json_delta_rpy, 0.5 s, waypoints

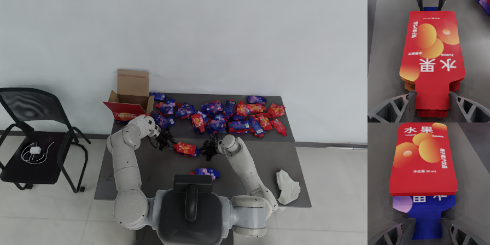R 435 -68 25, 16 66 -73, 97 -23 1, 27. L 467 94 34, -16 -66 -73, -97 23 0, 27. Camera -161 28 1243, 56 1 -83, 3 -100 1

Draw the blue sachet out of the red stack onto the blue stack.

{"right": {"position": {"x": -20.1, "y": -90.0, "z": 0.4}, "rotation": {"roll": 0.0, "pitch": 0.1, "yaw": -0.1}, "grip": 0.20}, "left": {"position": {"x": 0.0, "y": 0.2, "z": 1.8}, "rotation": {"roll": -0.1, "pitch": 0.0, "yaw": -0.1}, "grip": 0.19}}
